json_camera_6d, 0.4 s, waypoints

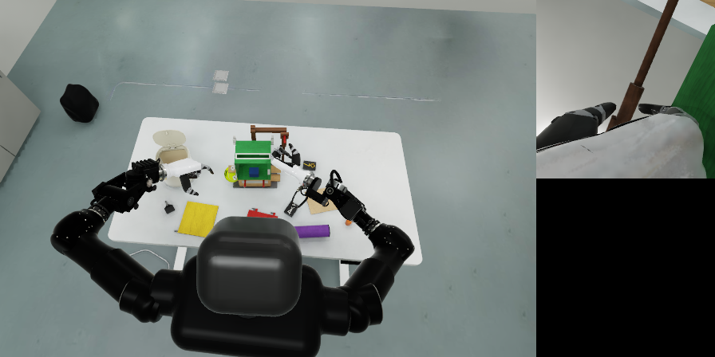R 64 -120 1126, 3 -82 58, -93 19 32, 25, tips -25 136 200, -32 178 214, -39 127 163, -60 130 156, -82 134 150. L -236 21 1127, 57 66 50, 50 -75 42, 86, tips 26 93 187, 24 210 191, 37 127 148, 58 132 141, 79 136 135. Camera 1099, -1 -47 -88
{"right": {"position": [0.064, -0.120, 1.126], "rotation": [0.369, 0.547, 0.752, -0.929, 0.187, 0.320], "gripper": 0.025, "thumb": [-0.025, 0.136, 0.200], "index": [-0.032, 0.178, 0.214], "middle": [-0.039, 0.127, 0.163], "ring": [-0.060, 0.130, 0.156], "little": [-0.082, 0.134, 0.150]}, "left": {"position": [-0.236, 0.021, 1.127], "rotation": [-0.653, -0.008, 0.757, 0.502, -0.753, 0.425], "gripper": 0.086, "thumb": [0.026, 0.093, 0.187], "index": [0.024, 0.210, 0.191], "middle": [0.037, 0.127, 0.148], "ring": [0.058, 0.132, 0.141], "little": [0.079, 0.136, 0.135]}}

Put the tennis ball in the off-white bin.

{"right": {"position": [0.064, -0.104, 1.114], "rotation": [0.368, 0.547, 0.752, -0.929, 0.186, 0.320], "gripper": 0.031, "thumb": [-0.025, 0.136, 0.200], "index": [-0.032, 0.178, 0.214], "middle": [-0.039, 0.127, 0.163], "ring": [-0.060, 0.130, 0.156], "little": [-0.082, 0.134, 0.150]}, "left": {"position": [-0.163, -0.027, 1.216], "rotation": [-0.810, 0.051, 0.584, 0.158, -0.940, 0.301], "gripper": 0.084, "thumb": [0.026, 0.092, 0.187], "index": [0.024, 0.210, 0.191], "middle": [0.037, 0.127, 0.148], "ring": [0.058, 0.132, 0.141], "little": [0.079, 0.136, 0.135]}}
